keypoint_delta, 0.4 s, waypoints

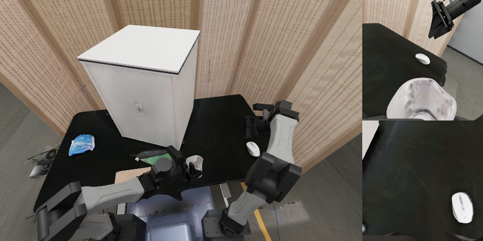R 343 620 425, -20 84 51, 98 19 8, 74. L 63 659 276, 85 22 48, 53 -37 -77, 66. Camera 817, -1 75 66, 100 1 0

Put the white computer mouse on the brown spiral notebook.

R575557547550548445544512433 L528525504494532502500467510
